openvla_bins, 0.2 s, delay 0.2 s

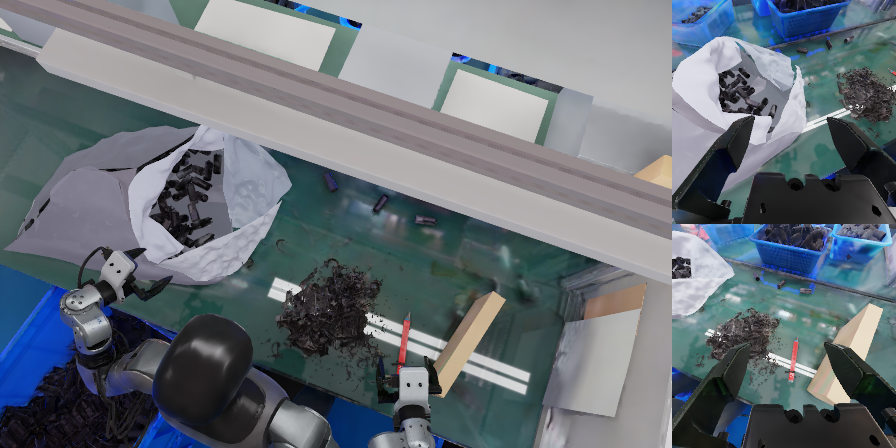R 134 272 911, -1 -61 79, 100 0 1, 82. L -385 88 984, 57 -40 72, 72 66 -20, 82. Camera 1181, -1 -30 -95

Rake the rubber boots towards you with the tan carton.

139 138 130 121 133 150 255 128 128 128 128 128 128 255
